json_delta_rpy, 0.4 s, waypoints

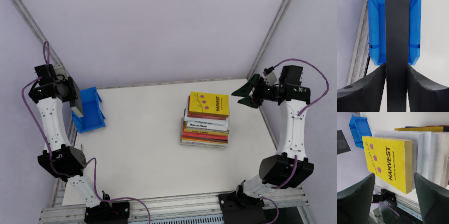R 364 -303 336, 65 54 -54, -15 -61 -78, 56. L 475 442 284, 68 17 -71, 24 -97 -1, 26. Camera -101 14 976, 54 -2 -84, -7 -100 -2

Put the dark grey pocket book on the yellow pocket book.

{"right": {"position": {"x": -4.3, "y": -21.8, "z": 2.4}, "rotation": {"roll": -0.1, "pitch": -0.1, "yaw": -0.6}}, "left": {"position": {"x": -10.5, "y": -41.5, "z": 13.7}, "rotation": {"roll": 4.5, "pitch": -1.7, "yaw": -8.2}, "grip": 0.00}}
